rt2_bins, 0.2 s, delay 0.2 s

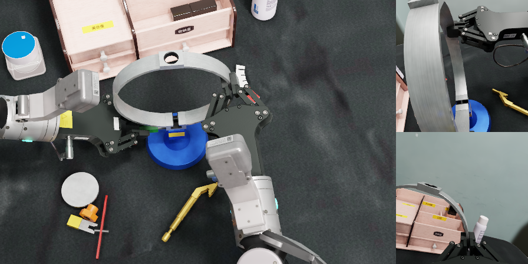R 499 -42 179, 99 -4 16, -9 -94 33, 4. L 513 84 58, 3 -85 -53, -97 10 -21, 11. Camera 95 78 860, 44 -8 -89, -19 -98 0

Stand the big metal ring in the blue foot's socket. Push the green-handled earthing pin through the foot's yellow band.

0 128 128 128 128 128 128 255 127 124 128 128 128 128 255
